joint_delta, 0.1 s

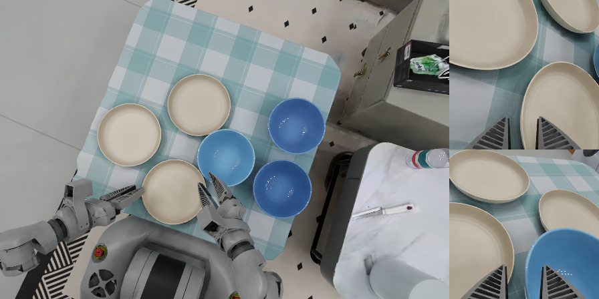R joints -42 -44 -25 -136 1 -59 40, 498 -27 98, 49 55 -68, 87 -40 30, 38. L joints 79 51 -12 -134 -121 41 51, 402 169 51, 49 -39 -78, 15 -85 51, 29. Camera 526 -60 976, 9 2 -100, 32 -95 1

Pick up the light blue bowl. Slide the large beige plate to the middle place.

R504514478542489538485501 L491531536509521460472501
